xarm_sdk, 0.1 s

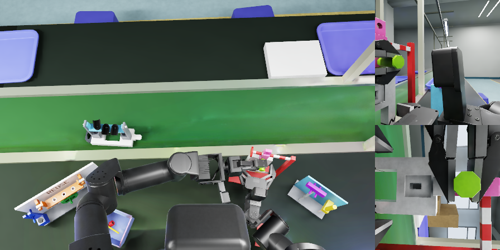R 389 -229 139, 98 -19 2, -19 -98 -1, 100. L 343 -219 246, 8 -100 0, 1 0 -100, 15. Camera 76 23 1252, 38 2 -92, 1 -100 -2
right.set_servo_cartesian([388.5, -229.4, 138.8, -20.2, -88.8, -170.9])
right.set_gripper_position(800)
left.set_servo_cartesian([342.8, -219.0, 246.5, -90.0, 0.4, -175.2])
left.set_gripper_position(120)

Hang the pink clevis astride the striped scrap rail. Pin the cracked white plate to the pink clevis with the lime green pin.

right.set_servo_cartesian([388.5, -229.3, 138.7, -22.1, -88.8, -169.0])
right.set_gripper_position(801)
left.set_servo_cartesian([343.8, -219.0, 246.6, -90.0, 0.4, -175.2])
left.set_gripper_position(269)
